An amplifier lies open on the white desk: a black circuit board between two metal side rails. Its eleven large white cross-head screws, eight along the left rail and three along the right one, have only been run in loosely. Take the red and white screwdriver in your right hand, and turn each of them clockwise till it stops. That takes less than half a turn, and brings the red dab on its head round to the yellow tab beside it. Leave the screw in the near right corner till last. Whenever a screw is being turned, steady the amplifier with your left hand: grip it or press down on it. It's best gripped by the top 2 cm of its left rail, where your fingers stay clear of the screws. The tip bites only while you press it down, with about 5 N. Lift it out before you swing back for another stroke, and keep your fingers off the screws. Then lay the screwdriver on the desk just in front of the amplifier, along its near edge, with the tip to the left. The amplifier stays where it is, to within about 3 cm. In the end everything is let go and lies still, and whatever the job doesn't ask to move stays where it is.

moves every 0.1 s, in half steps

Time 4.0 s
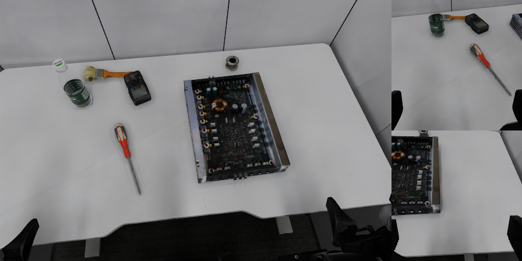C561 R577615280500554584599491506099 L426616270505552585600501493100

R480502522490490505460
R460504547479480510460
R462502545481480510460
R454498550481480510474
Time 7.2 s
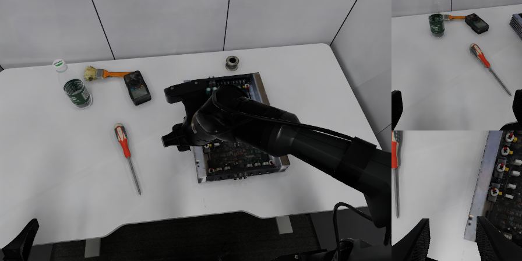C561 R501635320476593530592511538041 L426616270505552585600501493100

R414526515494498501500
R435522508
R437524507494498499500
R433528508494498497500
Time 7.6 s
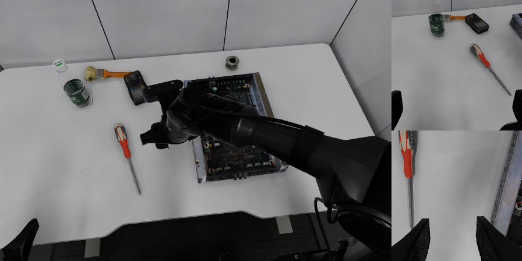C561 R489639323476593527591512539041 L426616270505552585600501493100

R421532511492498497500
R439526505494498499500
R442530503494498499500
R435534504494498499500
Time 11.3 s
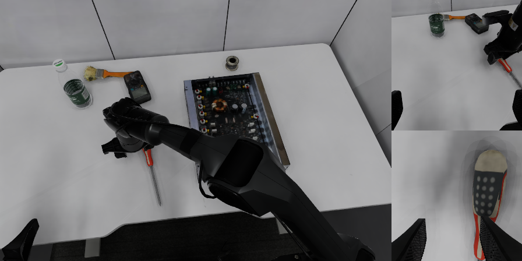C561 R464670329488598513594507534047 L426616270505552585600501493100

R549490534508514497500
R528500528508508499500
R512510523506506501500
R504518522504504502500
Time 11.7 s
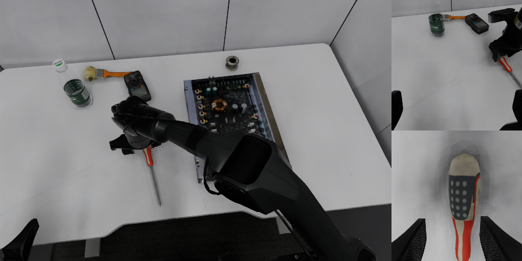C561 R468670331490598515595505531047 L426616270505552585600501493100

R504526520
R506528519
R506526519
R507524517
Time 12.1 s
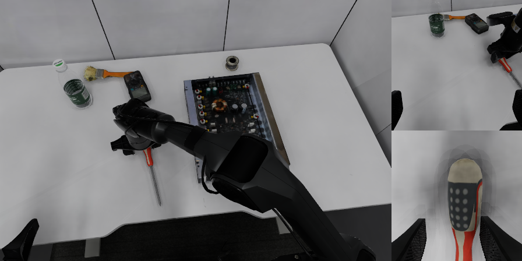C561 R468674332489598516595505531047 L426616270505552585600501493100

R507522517
R505518516
R505518514
R505516516
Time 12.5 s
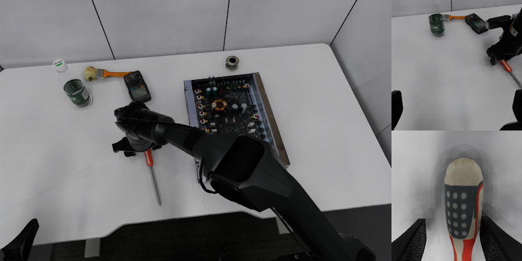C561 R468677332490598515595505531047 L426616270505552585600501493100

R503512516
R505508516
R505504516
R505502516
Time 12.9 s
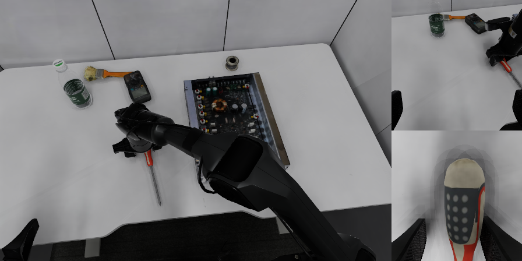C561 R468678332490598515595505531047 L426616270505552585600501493100

R505502516504502500460
R505500516504504500460
R503500512504502502466
R501500508504502502474
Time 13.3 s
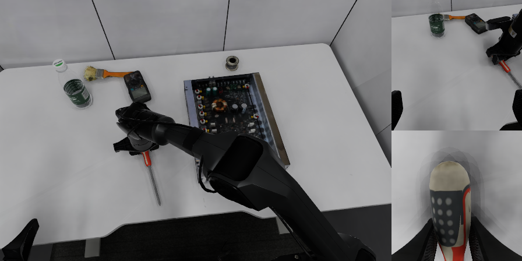C561 R468678333490598516595505530027 L426616270505552585600501493100

R501500508502502500474
R504500504502500500474
R504500502
hold
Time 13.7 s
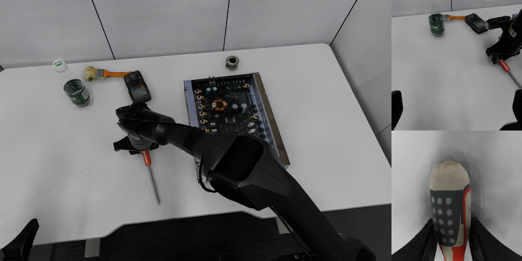C561 R468678334489598517595505530027 L426616270505552585600501493100

hold
hold
R504488500500508502490
R506474501499516506490
R522454496499530508490
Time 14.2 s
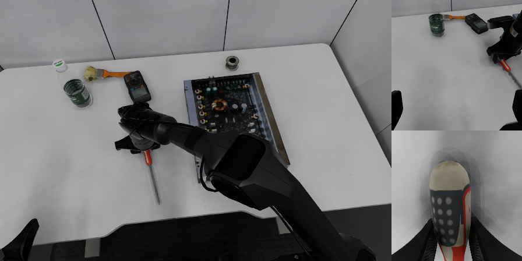C561 R470678334490598517597506525027 L426616270505552585600501493100

R535434491497540510490
R549426488497544510490
R561432487497542508490
R559448489497536506490
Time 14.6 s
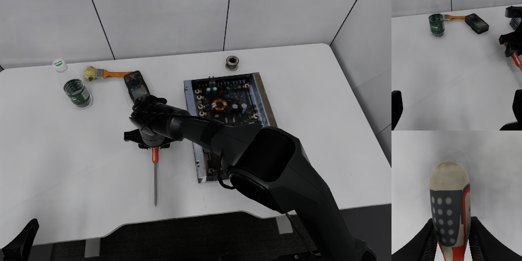C561 R479669333491598518600508502027 L426616270505552585600501493100

R565460490496532502490
R569464488496530500490
R575466488496530500490
R553470491498522500490
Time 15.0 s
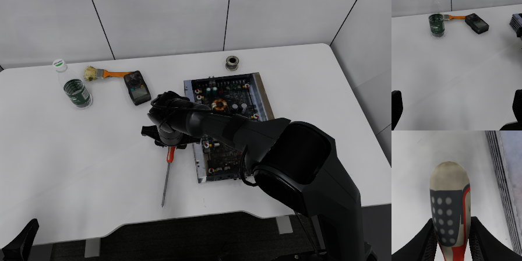C561 R492665331496598517599506485027 L426616270505552585600501493100

R553474493498520500490
R561474489498522498490
R575474488498526498490
R557478491500520498490
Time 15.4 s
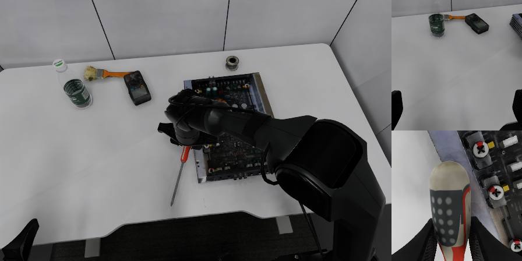C561 R503663330501599517596504473027 L426616270505552585600501493100

R557480491500518498490 L505502510500504498460
R563480489500520498490 L512506519498508496460
R577478487500524498490 L516508527498512496460
R557482491500518498490 L516504523498512496460
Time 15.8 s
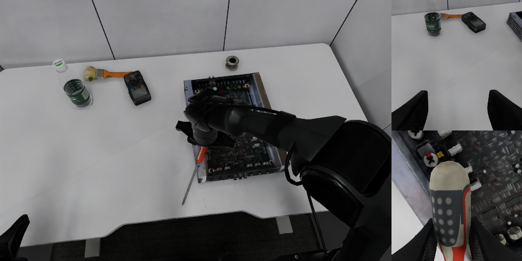C561 R515661329505599516593502463027 L427617272508553584599500490045

R557482491500518498490 L525506536499516494460
R563484487500520498490 L536512551499522492464
R578484485500524496490 L545516564499526490481
R557486489500518498490 L536510549501520490500
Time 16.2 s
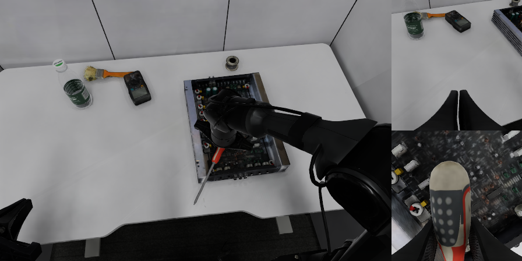C561 R526660327509598515588500453027 L432620279520555581598497478000

R557488487500518498490 L540510548501518492500
R566488484502520498490 L546512550499518492500
R578488481502524496490 L553518559497520492500
R558488485502520498490 L540510544499514492500
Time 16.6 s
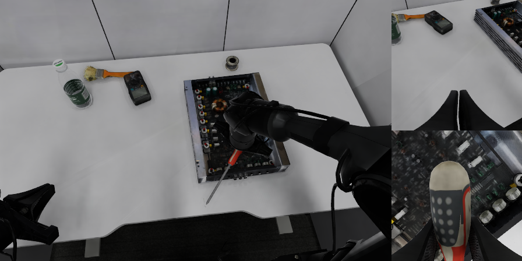C561 R537659325513598515582498443027 L439623287531555577594493467000

R558490485502520498490 L545512542501512492500
R564492481502522498490 L550514544501512492500
R578494477502526496490 L558520551499514494500
R558494481502518496490 L541514540500510496500
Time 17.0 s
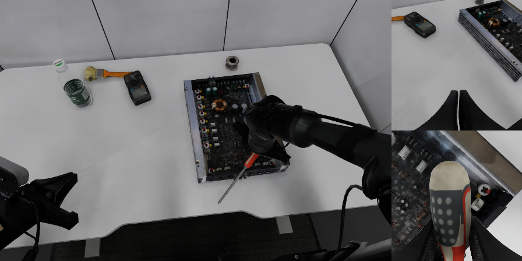C561 R549659322516598514575497434027 L447626293539555573591489460000

R558494481502520498490 L545512538502508496500
R562496477504522498490 L553516539502510496500
R577498472504528498490 L565520542500512496500
R556498479502520498490 L547514532502508496500
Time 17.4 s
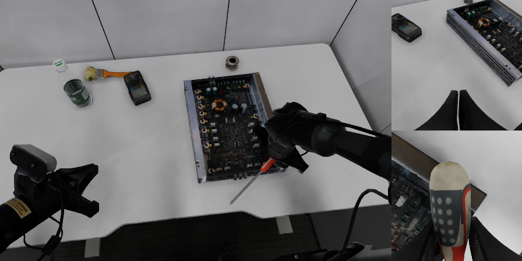C561 R560659318519597514566498425027 L455629299545555570588488454000

R556500477502522498490 L549512532502506496500
R561504473504526498490 L559510535504506496500
R573506468504532498490 L571514538502508496500
R573512466504534498490 L579512541504506496500
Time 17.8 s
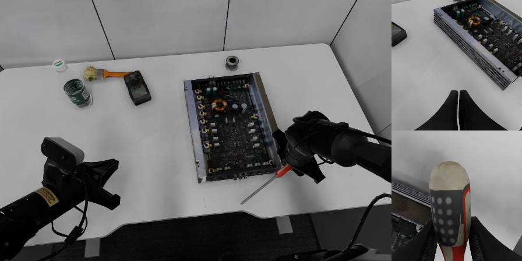C561 R571661313522597513554499416027 L464633303549555568585487449000

R569516466504534500490 L583512539506506497500
R561518469504532502490 L579514537508504499500
R548524474504534504490 L577516535508502499500
R540532479503534506490 L579516533510502499500
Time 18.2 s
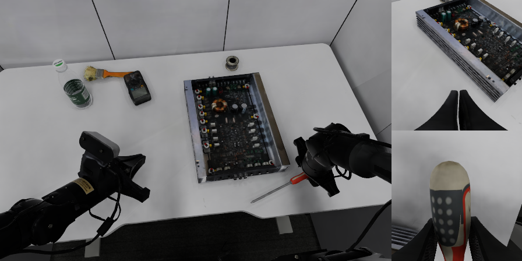C561 R581664308523597510537501407027 L477638308551555567583489446000

R532534481503532508490 L578518529508502499500
R521534486499526508490 L578520527510502499500
R511534491497520508490 L580524525510500497500
R503530494495516508490 L576524523510500497500
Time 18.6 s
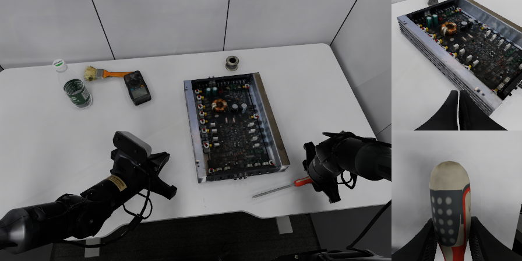C561 R585670307520597509524504403027 L490643311552552567582492443000

R499530494496512506490 L576530523510498497500
R497532494496508504490 L575534520510496497500
R497532494496506502490 L569534518508494499500
R498522496 L547522514506494497500
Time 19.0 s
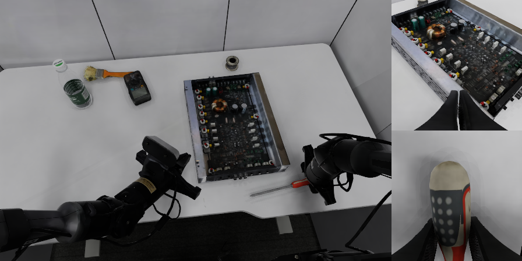C561 R585674307519598508520504402027 L501649314552550570582495443000

R500516496 L535520515508494499500
R501514494 L529522515508496499500
R501516492 L529524515508496501500
R499514492 L525520512506496499500
